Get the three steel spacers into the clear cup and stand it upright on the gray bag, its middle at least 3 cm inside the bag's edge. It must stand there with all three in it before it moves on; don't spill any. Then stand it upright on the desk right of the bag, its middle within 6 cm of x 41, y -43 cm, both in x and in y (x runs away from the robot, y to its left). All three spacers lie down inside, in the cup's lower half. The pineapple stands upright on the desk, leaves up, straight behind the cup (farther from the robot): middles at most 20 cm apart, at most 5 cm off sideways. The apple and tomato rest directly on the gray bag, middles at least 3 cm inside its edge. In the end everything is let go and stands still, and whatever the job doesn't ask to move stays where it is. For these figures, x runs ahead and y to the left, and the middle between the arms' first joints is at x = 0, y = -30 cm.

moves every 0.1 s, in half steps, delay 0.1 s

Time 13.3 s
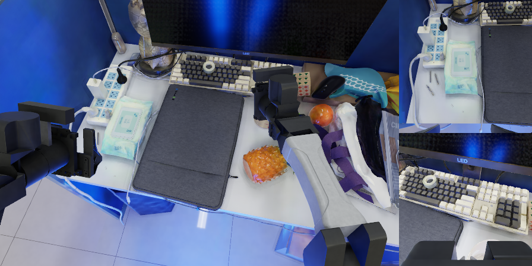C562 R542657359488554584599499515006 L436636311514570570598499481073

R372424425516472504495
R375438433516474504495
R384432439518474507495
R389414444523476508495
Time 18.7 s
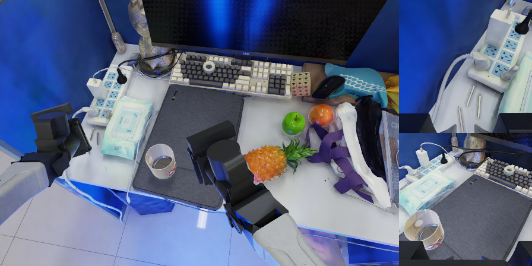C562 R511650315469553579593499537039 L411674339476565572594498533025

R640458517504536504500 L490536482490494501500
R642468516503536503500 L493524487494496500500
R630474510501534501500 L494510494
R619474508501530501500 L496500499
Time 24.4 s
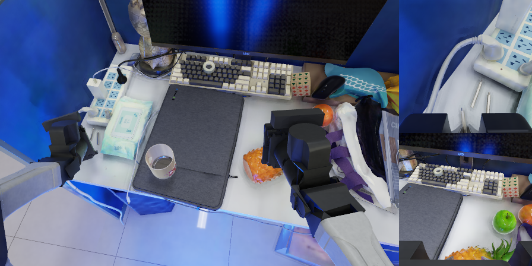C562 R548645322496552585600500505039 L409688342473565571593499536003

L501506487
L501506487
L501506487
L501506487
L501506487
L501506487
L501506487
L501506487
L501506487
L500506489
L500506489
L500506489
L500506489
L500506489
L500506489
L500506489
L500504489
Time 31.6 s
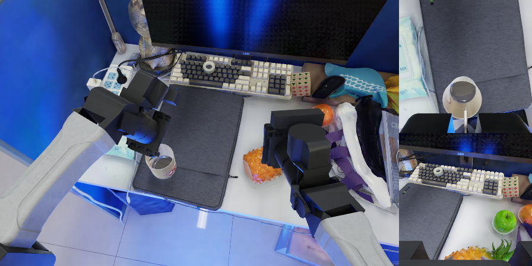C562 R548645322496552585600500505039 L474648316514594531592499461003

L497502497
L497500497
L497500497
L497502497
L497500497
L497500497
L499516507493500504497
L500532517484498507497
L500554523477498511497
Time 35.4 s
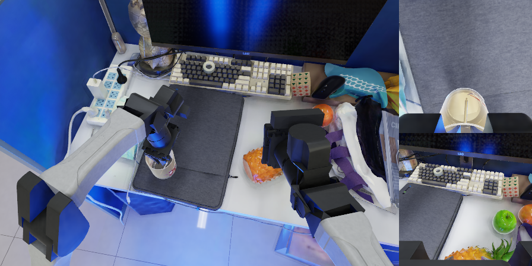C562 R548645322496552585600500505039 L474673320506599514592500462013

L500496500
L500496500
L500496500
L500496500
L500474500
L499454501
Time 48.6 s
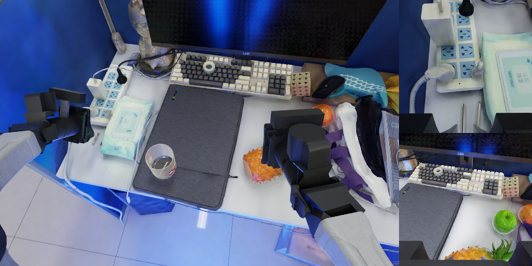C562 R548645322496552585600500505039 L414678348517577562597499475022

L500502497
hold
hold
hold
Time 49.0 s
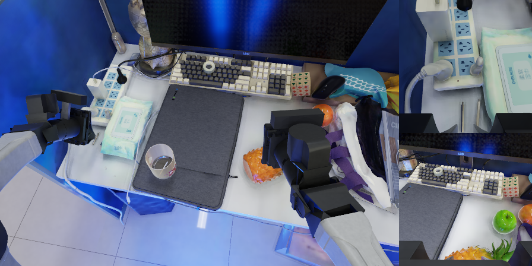C562 R548645322496552585600500505039 L414679348518577561597498475022

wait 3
L496512501
L493526507500498500500
L493538507
L494548509
L497546509
L499540510
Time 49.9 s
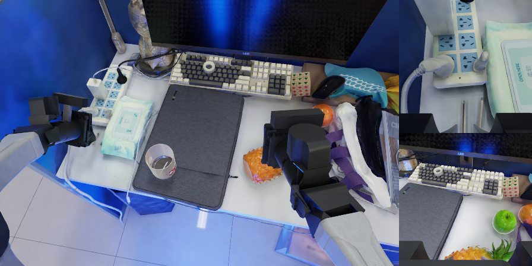C562 R548645322496552585600500505039 L413685347517579559597497475022

L499530513507498501500
L497524514507498501500
L499516513507498501500
L499512513507498501500
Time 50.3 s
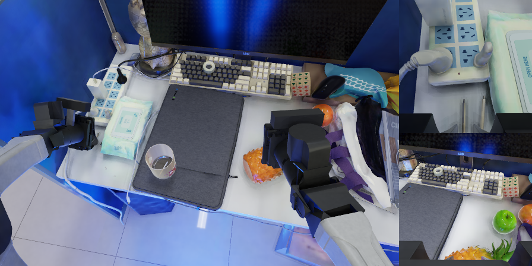C562 R548645322496552585600500505039 L413688347517578560597497475022

L499508510
L499508510
L499508507
L499508507
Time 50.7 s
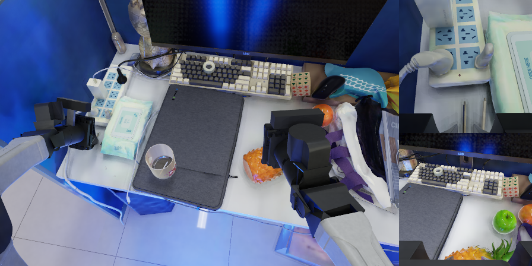C562 R548645322496552585600500505039 L413688348517577561597498475022

L499508504
L500508503
L499508501
L499508499
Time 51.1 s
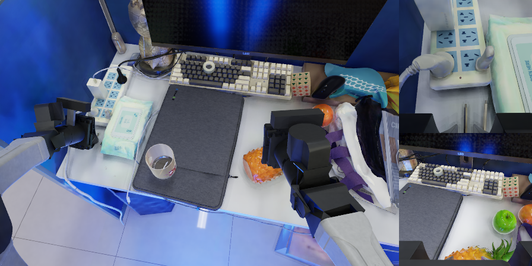C562 R548645322496552585600500505039 L413688349517576563597499475022

L500508497
L500508497
L501508496
L501506496
L501506496
L501506496
L500506497497500500478
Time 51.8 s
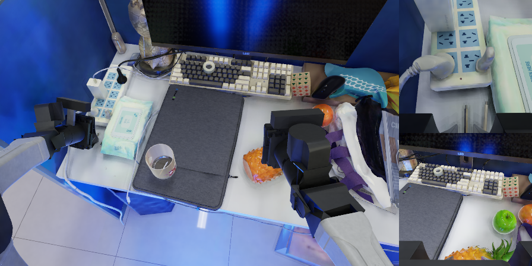C562 R548645322496552585600500505039 L413688349517576563597499475022

L499506496497500500478
L503506494496502499490
L504506490494502497500
L504506490
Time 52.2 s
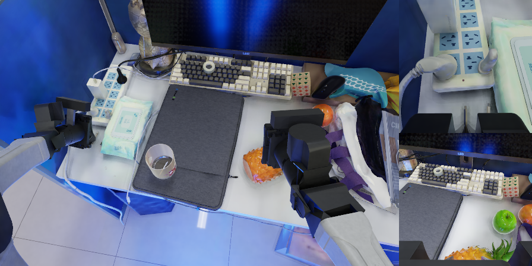C562 R548645322496552585600500505039 L413688350516575564597500476003

L503506491
L504506490
L504506490
L504506490
L504506490
L504506490
L504506490
L504506490
L504506490
L504506490
L504506490
L503506491
L503506491
L504506493
L503506491
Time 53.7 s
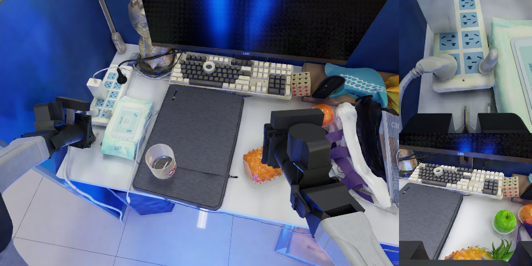C562 R548645322496552585600500505039 L413688350517575564597499476003

L503506491
L501480493
L501454493500500500498
L500418492
L499382493506498503497
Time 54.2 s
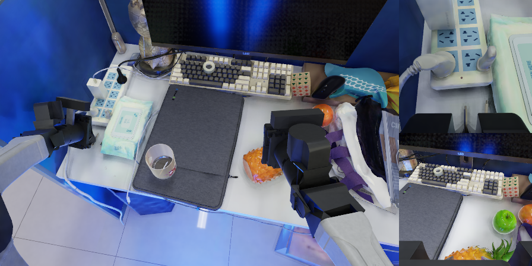C562 R548645322496552585600500505039 L413688348518578560597497475003

L513346490507500504497
L527310501516500507497
L559290511520504511497
L592290509518506513497
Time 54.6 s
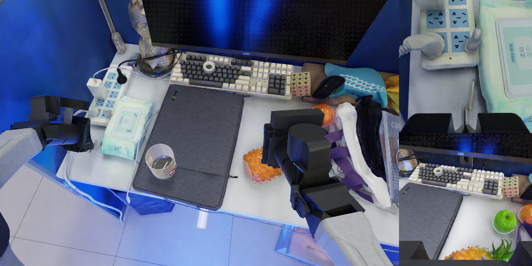C562 R548645322496552585600500505039 L418678339521586547596491474003

L614310492511508514497
L621332474506504514497
L620358458503500517497
L620378452502498516497
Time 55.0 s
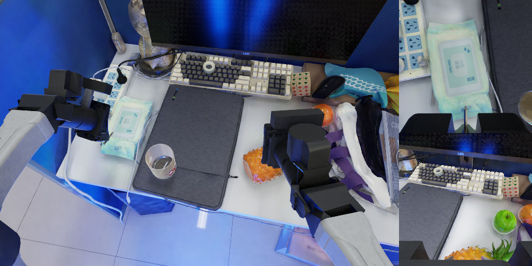C562 R548645322496552585600500505039 L441659333522590537593493463003

L621408454503496514497
L621434457502496513497
L607466468502492513497
L596482480504488510497
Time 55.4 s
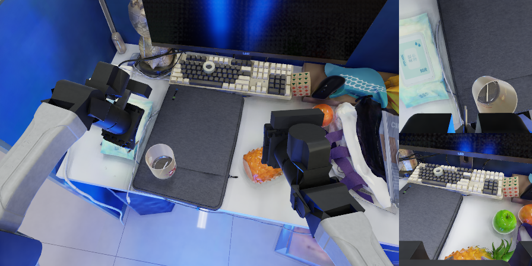C562 R548645322496552585600500505039 L463652320517596523590494457003

L571482499513484507497
L551474517520484503497
L531460537528486497497
L520452551534488494497
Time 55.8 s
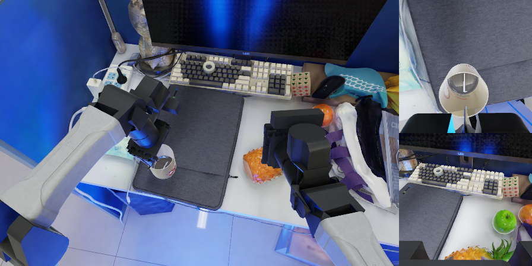C562 R548645322496552585600500505039 L471657312509599512591497459003

L516450555535490493497
L517452556537492491497
L519456558537494491497
L519456558537494491497
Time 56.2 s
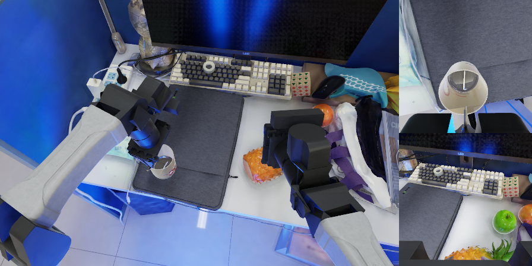C562 R548645322496552585600500505039 L470656312507599513592498461003

L520458556535496490497
L523462551531498488497
L522470541527500487497
L520472531521500487497
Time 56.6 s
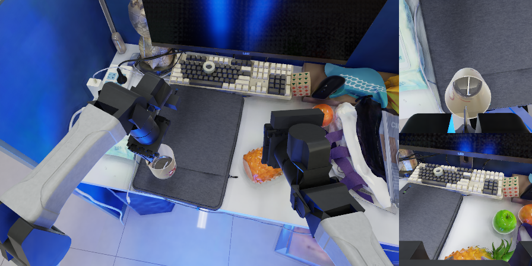C562 R548645322496552585600500505039 L471654316507598521593501463003

L516476524517500489497
L511484514510500493497
L507496507
L501504501
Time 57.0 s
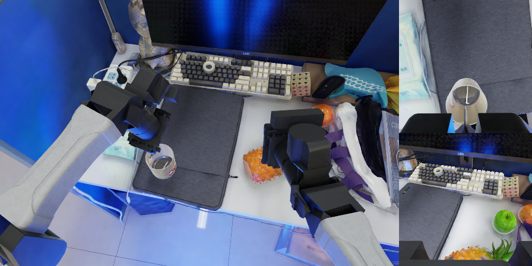C562 R548645322496552585600500505039 L473650319511595528593500463003

L500506500
L500506497
L499506496
L499506496
L499506496
L499506496
L499506496
L499504496
L499504496
L501520501490502504497
L504536507483502506497
L506556508477502509497
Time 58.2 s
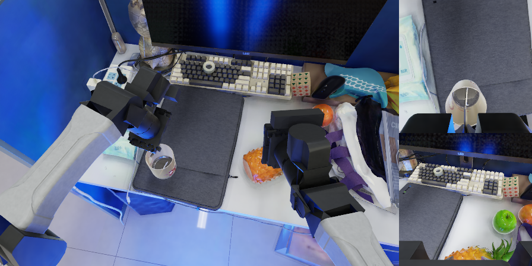C562 R548645322496552585600500505039 L474650320512595529593500463003

L503576506473502510497
L494584494473502513497
L493580490477502509497
L496570490483502506497
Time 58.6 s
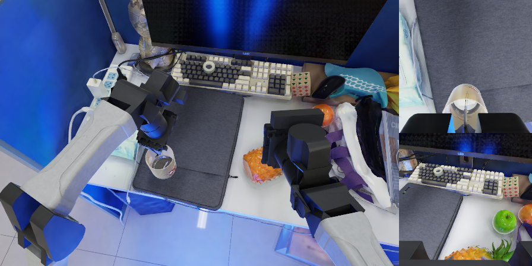C562 R548645322496552585600500505039 L475660322507598520593501463003

L496574493486500503497
L501572501492500500497
L504568507
L507550510
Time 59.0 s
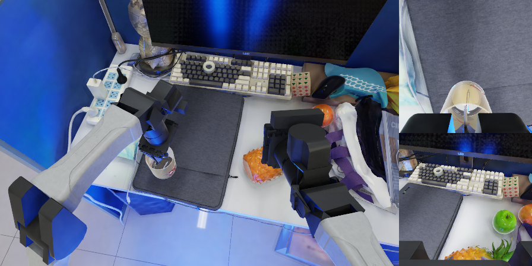C562 R548645322496552585600500505039 L473668319503599515593503463003

L509532511
L509520511
L506518508
L504518504
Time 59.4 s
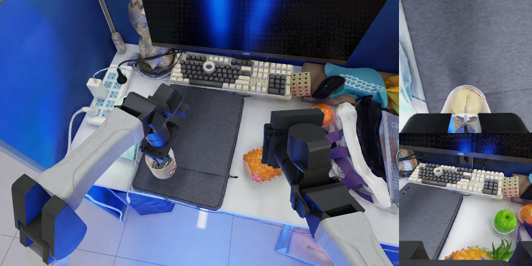C562 R548645322496552585600500505039 L474670320504599516593502463003

L503518503
L503518500
L500518500
L499516499
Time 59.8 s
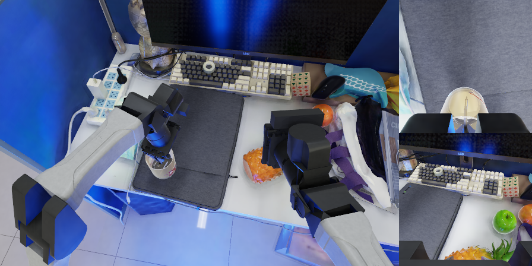C562 R548645322496552585600500505039 L475671321506599516593501463003

L497512500
L497504500
L496500501
L496498501
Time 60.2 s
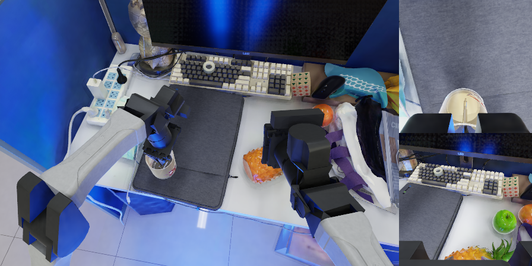C562 R548645322496552585600500505039 L475673320505599514593500463003

hold
hold
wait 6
L500496500500502500514
L500496500500502500511
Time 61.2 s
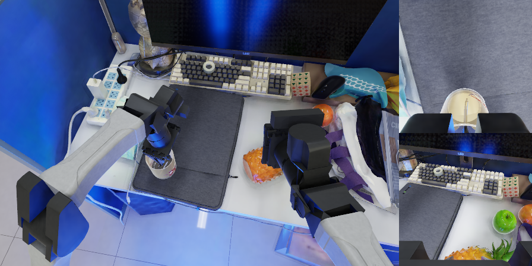C562 R548645322496552585600500505039 L474673320505599514593500463003

L500496500500502500511
hold
hold
hold
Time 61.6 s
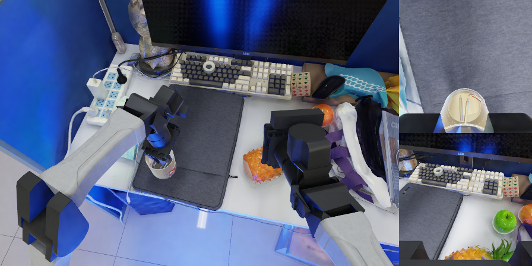C562 R548645322496552585600500505039 L474673320505599514593500462014

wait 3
L500480500
L500460500
L501424499503500497500
L497402494506500497500
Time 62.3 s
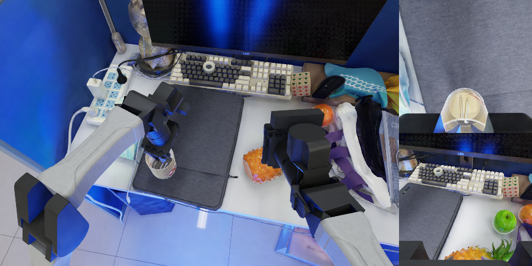C562 R548645322496552585600500505039 L475667322507598518593500462014

L490388487516500493500
L483382480527500490500
L459408488530498487500
L443430506535498484500
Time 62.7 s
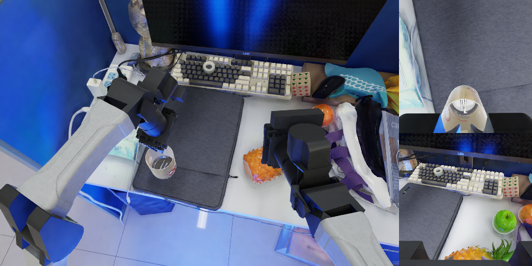C562 R548645322496552585600500505039 L474653320512596525592499462014

L428470539537496483500
L420506561537496483500
L413526571537498480500
L411528576541502478500
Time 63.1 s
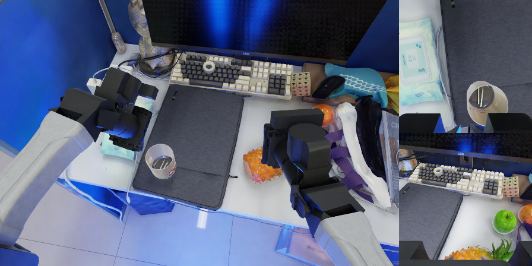C562 R548645322496552585600500505039 L458654324516592536594497466014

L407520583548504474500
L403512590552506473500
L407514588555506473500
L414518584555508476500
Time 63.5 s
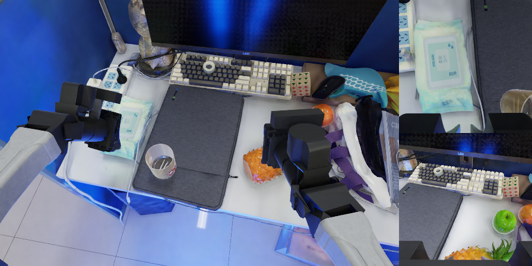C562 R548645322496552585600500505039 L439663332523584549595491470014

L430524574554510477500
L440522567552510478500
L451522561551508480500
L455530557548508483500
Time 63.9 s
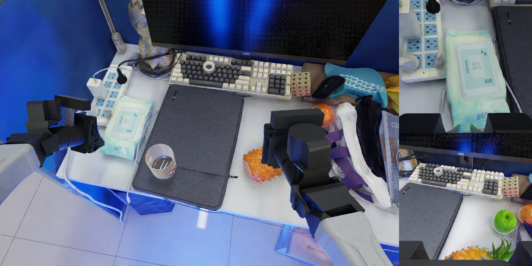C562 R548645322496552585600500505039 L425672339531571563594486469014

L469530545539508486500
L480532537531506488500
L495518525521506493500
L503504520517506497500
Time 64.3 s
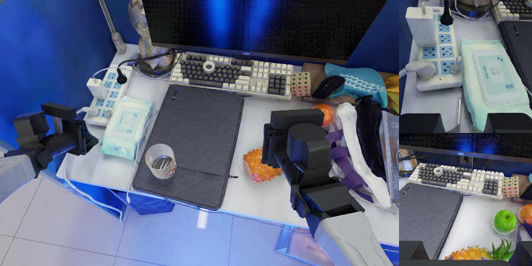C562 R548645322496552585600500505039 L420678343536560572593484466014

L504498513513504498500
L503502506507502499500
L503508500
L501512496
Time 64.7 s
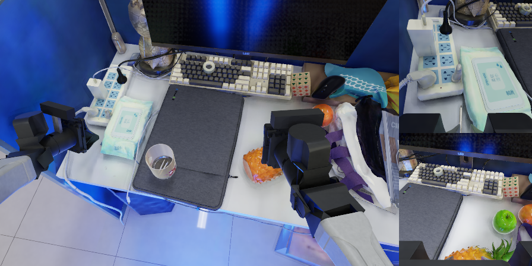C562 R548645322496552585600500505039 L420676345538555574592486464014

L501512496
L501510496
L499506499
hold
